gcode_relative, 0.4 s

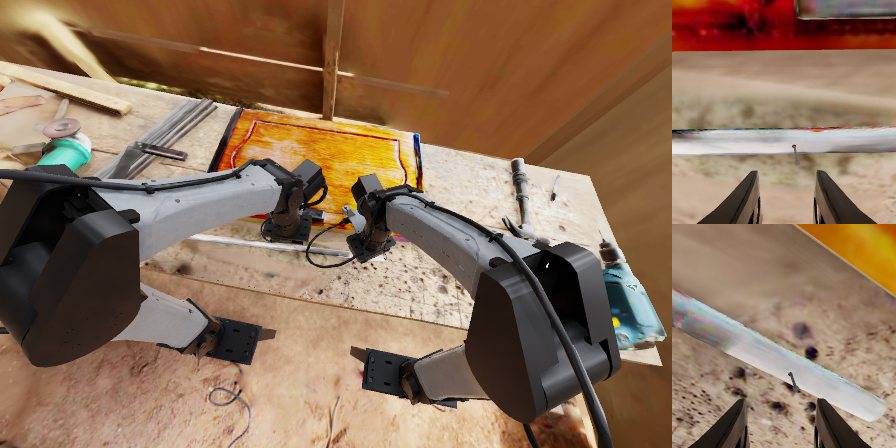R 257 -86 41, -4 0 -100, 60 -80 -2, 35. L 250 109 56, 0 0 -100, 9 -100 0, 29. Camera 49 1 601, 45 1 -90, 18 -98 9

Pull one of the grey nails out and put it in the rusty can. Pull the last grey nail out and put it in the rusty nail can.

T1 G91 G1 X0.3 Y0.0 Z-0.2 A0.0 B0.2 C-0.1 S36.3
T2 G91 G1 X-0.2 Y0.1 Z-0.3 A0.0 B0.0 C0.0 S28.0
